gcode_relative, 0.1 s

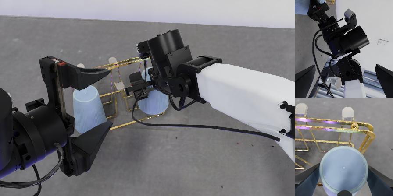R 437 -11 130, 63 32 -71, 47 -88 2, 62. L 218 43 307, 79 -55 -28, 34 1 94, 87. Camera -39 -49 622, 65 7 -76, 11 -99 0

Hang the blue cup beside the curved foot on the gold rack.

T1 G91 G1 X-0.1 Y0.0 Z-0.9 A0.0 B0.0 C0.0 S45.4
T2 G91 G1 X0.0 Y0.0 Z0.0 A0.0 B0.0 C0.0 S87.8
